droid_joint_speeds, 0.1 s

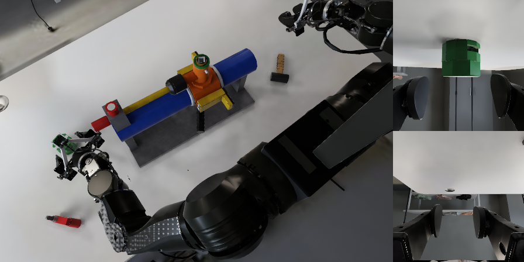R joints 4 72 -19 85 75 2 -22, 360 -398 196, 82 3 -57, -3 100 0, 51. L joints -25 -34 29 53 -48 17 9, 435 366 59, 81 30 -50, -35 94 -1, 76. Camera -6 206 852, 30 -21 -93, -58 -82 0

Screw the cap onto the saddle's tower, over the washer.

[-0.05, 0.00, 0.03, -0.04, 0.03, 0.09, 0.07, 0.39, -0.26, 0.17, 0.04, -0.63, 0.04, -0.23, -0.20, 0.08]
